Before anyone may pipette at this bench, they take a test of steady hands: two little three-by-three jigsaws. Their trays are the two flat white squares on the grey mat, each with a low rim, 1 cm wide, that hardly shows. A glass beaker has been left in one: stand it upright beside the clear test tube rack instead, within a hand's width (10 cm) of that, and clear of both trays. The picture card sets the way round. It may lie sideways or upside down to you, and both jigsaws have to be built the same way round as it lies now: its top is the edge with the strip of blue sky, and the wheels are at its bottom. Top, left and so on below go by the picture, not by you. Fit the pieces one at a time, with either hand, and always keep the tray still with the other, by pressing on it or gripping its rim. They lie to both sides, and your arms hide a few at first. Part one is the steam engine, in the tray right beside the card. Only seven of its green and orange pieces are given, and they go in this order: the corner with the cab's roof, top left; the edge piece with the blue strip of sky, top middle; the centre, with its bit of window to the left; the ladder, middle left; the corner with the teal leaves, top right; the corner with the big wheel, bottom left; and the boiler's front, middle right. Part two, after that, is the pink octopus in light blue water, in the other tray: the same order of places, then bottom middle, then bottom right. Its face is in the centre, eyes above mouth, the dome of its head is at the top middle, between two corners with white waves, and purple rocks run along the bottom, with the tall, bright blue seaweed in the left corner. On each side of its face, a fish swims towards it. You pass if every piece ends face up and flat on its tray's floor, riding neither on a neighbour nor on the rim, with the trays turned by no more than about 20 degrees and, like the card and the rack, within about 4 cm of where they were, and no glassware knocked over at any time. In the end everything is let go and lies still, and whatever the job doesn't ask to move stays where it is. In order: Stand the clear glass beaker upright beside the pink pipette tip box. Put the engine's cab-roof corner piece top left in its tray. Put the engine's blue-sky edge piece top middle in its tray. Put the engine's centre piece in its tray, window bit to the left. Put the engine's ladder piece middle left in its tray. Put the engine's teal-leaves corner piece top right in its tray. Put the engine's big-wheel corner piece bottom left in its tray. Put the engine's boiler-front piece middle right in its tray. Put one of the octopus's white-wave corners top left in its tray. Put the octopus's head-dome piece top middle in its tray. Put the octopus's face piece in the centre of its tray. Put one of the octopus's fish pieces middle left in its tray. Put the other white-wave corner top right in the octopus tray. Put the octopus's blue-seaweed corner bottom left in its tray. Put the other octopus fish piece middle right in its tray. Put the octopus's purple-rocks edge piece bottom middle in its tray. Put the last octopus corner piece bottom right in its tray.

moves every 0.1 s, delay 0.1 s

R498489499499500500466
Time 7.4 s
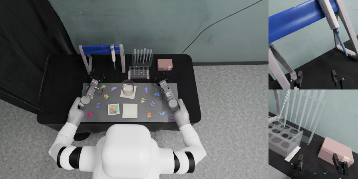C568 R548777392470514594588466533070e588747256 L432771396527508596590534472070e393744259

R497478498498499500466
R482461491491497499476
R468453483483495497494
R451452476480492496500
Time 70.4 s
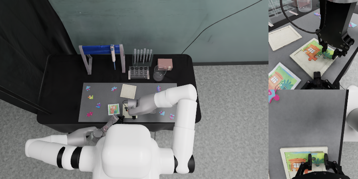C568 R500794320500600500498500400028e560679314 L480794317564547561569500428000e371722260

hold
R500501500
R501502500
R502502500
R502501499
R502501499
R502501499
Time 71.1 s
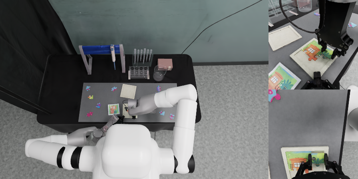C568 R500794320500600500498500400028e560679314 L480794317564547561569500428000e371722260

R502501499
R501501499
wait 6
R500501500500501500500
R500501499
Re496496500
Re496495500
R501499502
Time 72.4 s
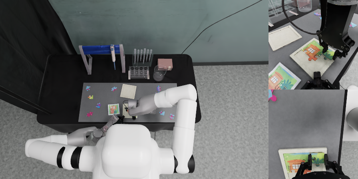C568 R500795319500600500497500400028e560678314 L480794317564547561569500428000e371722260

hold
hold
hold
hold
hold
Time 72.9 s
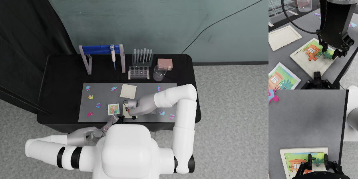C568 R500794320500600500497500400028e560678314 L480794317564547561569500428000e371722260

hold
hold
R499500500500500500514
R499500500500500500509
R500500500500500500505
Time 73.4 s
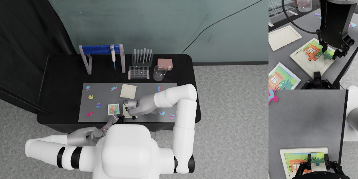C568 R500794320500600500497500400034e560678314 L480794317564547561569500428000e371722260

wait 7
R500499501
R500497501
R499497500500500500464
R499499500500500500464
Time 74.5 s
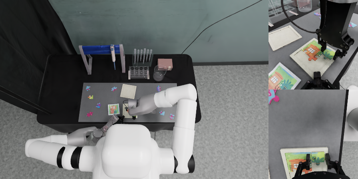C568 R500794320500600500497500400030e560677314 L480794317564547561569500428000e371722260

R499499500500500500477
R498499500
R498499500
R498500500
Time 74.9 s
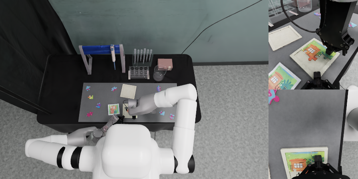C568 R500794320500600500497500400000e560677314 L480794317564547561569500428000e371722260

R499503500
R499506500
R500507499
R500506499
